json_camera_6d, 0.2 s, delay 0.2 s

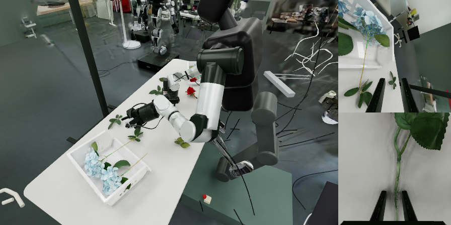R 21 -57 1385, -2 64 77, 99 -11 12, 31. L -233 51 952, -88 35 33, -43 -87 -22, 31. Camera 880, -1 -75 -66
{"right": {"position": [0.021, -0.057, 1.385], "rotation": [-0.158, -0.759, 0.631, 0.987, -0.107, 0.118], "gripper": 0.031}, "left": {"position": [-0.233, 0.051, 0.952], "rotation": [-0.213, 0.334, -0.918, -0.433, -0.875, -0.218], "gripper": 0.031}}

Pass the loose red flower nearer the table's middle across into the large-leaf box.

{"right": {"position": [0.022, -0.057, 1.385], "rotation": [-0.155, -0.759, 0.633, 0.988, -0.106, 0.115], "gripper": 0.028}, "left": {"position": [-0.233, 0.051, 0.952], "rotation": [-0.213, 0.335, -0.918, -0.435, -0.874, -0.218], "gripper": 0.032}}
